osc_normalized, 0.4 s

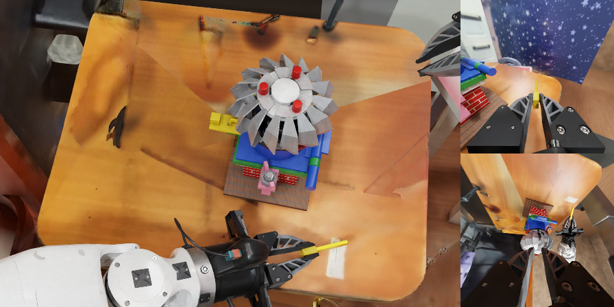R 491 -225 262, -7 76 -64, -100 -9 1, 16. L 309 -88 67, 25 -89 -38, -96 -26 0, 10. Camera 95 19 924, 39 -1 -92, -2 -100 0

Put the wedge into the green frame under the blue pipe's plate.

[0.000, 0.000, 0.000, 0.000, 0.000, 0.000, 0.62, -0.039, 0.060, 0.115, -0.013, 0.002, 0.080, 1.00]
